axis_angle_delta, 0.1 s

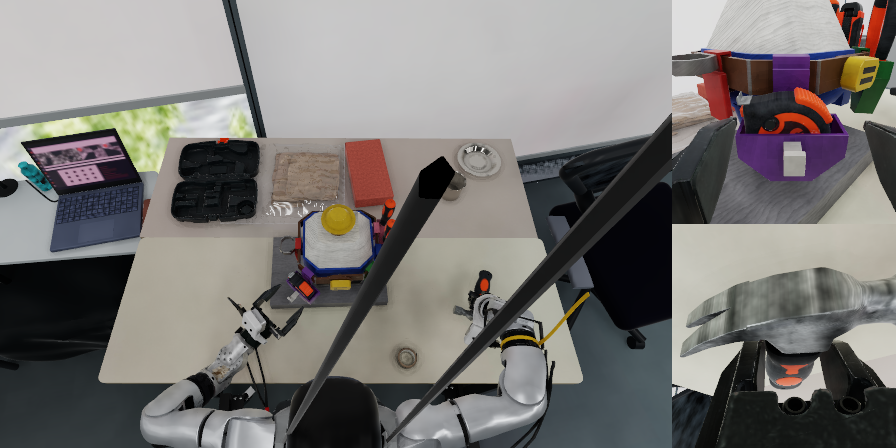R 294 -357 63, 44 -16 -88, 43 90 5, 31. L 279 103 140, 71 -69 15, -70 -72 -2, 68. Camera -2 0 981, 49 -1 -87, -1 -100 0

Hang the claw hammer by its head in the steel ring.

right position: -1.8 3.6 0.6; rotation: 0.59 0.66 0.46 9.2; gripper: 0.0
left position: -1.0 0.0 0.8; rotation: 0.27 -0.78 -0.57 7.4; gripper: 4.2
